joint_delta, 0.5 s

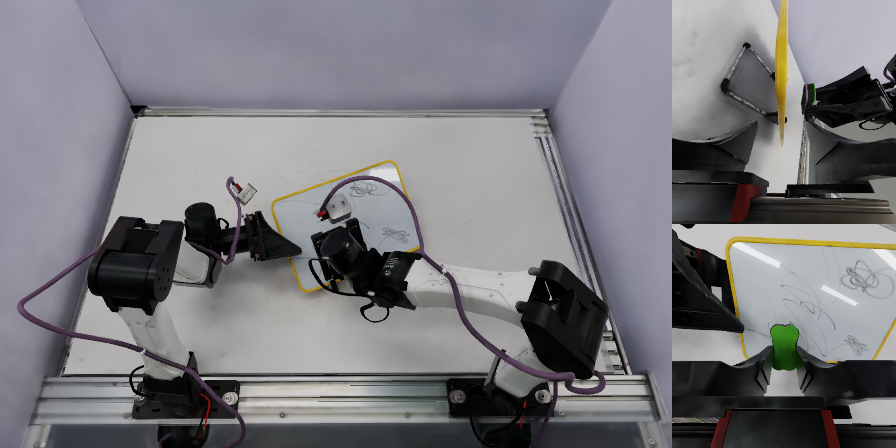R joints 60 90 56 -7 30 20, 265 14 116, 75 33 -57, 42 -91 3, 32. L joints -6 108 30 61 68 -44, 294 106 81, 26 -96 -10, -46 -21 86, 78. Camera -166 18 951, 51 -1 -86, -1 -100 0

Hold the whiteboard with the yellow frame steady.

R488501526530509480468 L500505503505500499499
